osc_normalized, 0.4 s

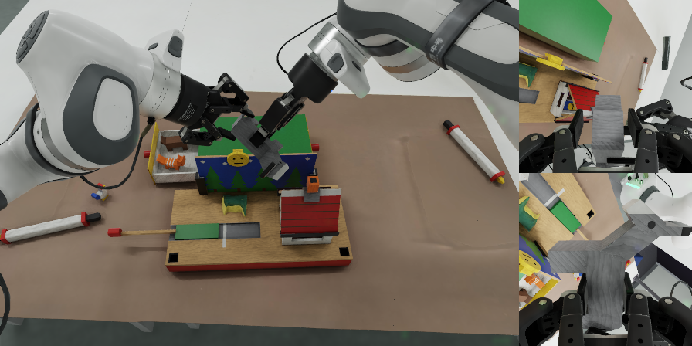R 400 3 364, -35 62 -71, -73 29 62, 35. L 432 43 365, 32 -61 -72, 36 -62 69, 55. Camera -2 -10 827, 57 2 -82, 4 -100 0

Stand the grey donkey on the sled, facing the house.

[-0.003, -0.001, -0.006, 0.001, 0.003, -0.003, 1.00, -0.003, -0.001, 0.001, -0.004, 0.000, 0.002, -0.23]
